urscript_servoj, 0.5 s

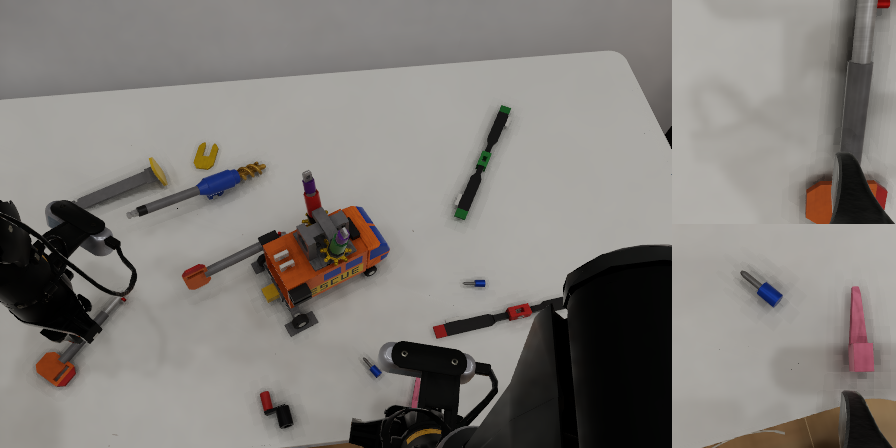R joints 76 131 -41 96 -29 -6, 153 -81 56, 42 -10 -90, -27 -96 -2, 27. L joints -1 126 -53 -2 18 39, 313 304 55, -1 -1 -100, -62 -79 1, 27. Camera 19 24 718, 51 -6 -86, -11 -99 0
servoj([1.3234, 2.2786, -0.7101, 1.6788, -0.5067, -0.1009]) # right
rq_move(185) # right
servoj([-0.0096, 2.1975, -0.9302, -0.0329, 0.3117, 0.6874]) # left
rq_move(186) # left

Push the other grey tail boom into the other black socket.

rq_move(188) # right
servoj([-0.0097, 2.3012, -0.9679, -0.0332, 0.2412, 0.6909]) # left
rq_move(184) # left
